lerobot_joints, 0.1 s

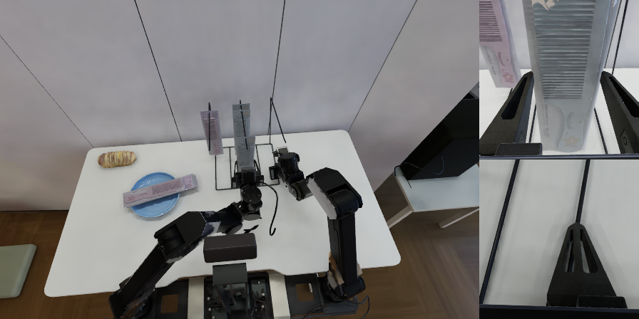R joints 16 125 -51 -35 -6 6, 468 -199 15, 79 16 -59, 18 -98 -2, 0. L joints -62 136 -82 -53 61 0, 391 -61 158, 100 1 0, 1 -100 0, 60. Camera -91 -18 903, 56 -3 -83, -7 -100 -2
{"right_j1.pos": 16.3, "right_j2.pos": 124.8, "right_j3.pos": -51.3, "right_j4.pos": -35.4, "right_j5.pos": -5.9, "right_j6.pos": 5.7, "right_grip.pos": 0, "left_j1.pos": -61.8, "left_j2.pos": 135.7, "left_j3.pos": -81.6, "left_j4.pos": -53.2, "left_j5.pos": 61.1, "left_j6.pos": -0.4, "left_grip.pos": 62}

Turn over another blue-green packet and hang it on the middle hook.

{"right_j1.pos": 16.3, "right_j2.pos": 126.2, "right_j3.pos": -50.2, "right_j4.pos": -33.0, "right_j5.pos": -5.9, "right_j6.pos": 5.7, "right_grip.pos": 0, "left_j1.pos": -57.7, "left_j2.pos": 138.9, "left_j3.pos": -89.1, "left_j4.pos": -49.0, "left_j5.pos": 57.5, "left_j6.pos": -0.3, "left_grip.pos": 20}
